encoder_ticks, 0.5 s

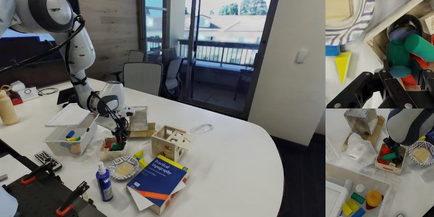R joints 9 47 -3 -117 9 165 1, 558 55 77, 1 0 -100, 6 100 1, 38. Camera -8 -539 658, 78 45 -43, 50 -86 0
2154,2586,2017,713,2154,3926,2058,38

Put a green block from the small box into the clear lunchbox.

2203,2414,1982,631,2141,3826,2102,0
